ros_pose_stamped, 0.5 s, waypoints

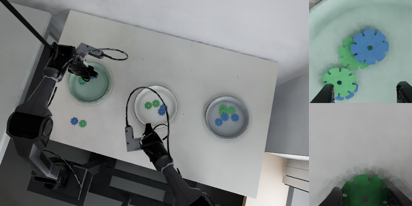R 211 -15 18, -1 0 -100, 91 41 -1, 31. L 398 326 65, -1 0 -100, -11 -99 0, 43. Camera 224 -37 986, 15 6 -99, 29 -96 -1
right_pose: {position: {x: 0.2114, y: -0.0148, z: 0.0175}, orientation: {x: -0.542, y: -0.840, z: 0.003, w: 0.002}}
right_gripper: {position: 0.0314}
left_pose: {position: {x: 0.3981, y: 0.3259, z: 0.0649}, orientation: {x: 0.999, y: -0.054, z: -0.006, w: 0.001}}
left_gripper: {position: 0.0425}

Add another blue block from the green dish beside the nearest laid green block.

right_pose: {position: {x: 0.2112, y: -0.0146, z: 0.0193}, orientation: {x: -0.542, y: -0.840, z: 0.004, w: 0.004}}
right_gripper: {position: 0.0429}
left_pose: {position: {x: 0.4126, y: 0.3156, z: 0.0298}, orientation: {x: 0.998, y: -0.054, z: -0.007, w: -0.022}}
left_gripper: {position: 0.0428}
